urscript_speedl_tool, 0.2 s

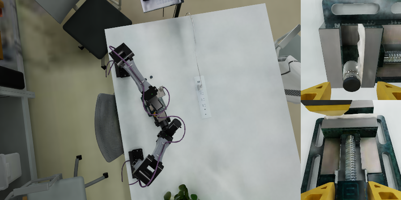R 55 1215 0, -34 58 74, 92 2 40, 29. L -2 1187 93, 0 100 -1, 40 -1 -92, 42. Camera 1262, 0 100 7, 100 0 0

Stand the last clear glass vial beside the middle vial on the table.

speedl(in_tool([0.000, 0.000, 0.000, 0.00, 0.00, 0.00]), a=5) # right
rq_move(204) # right
speedl(in_tool([-0.001, 0.002, 0.001, -0.01, 0.01, 0.00]), a=5) # left
rq_move(141) # left
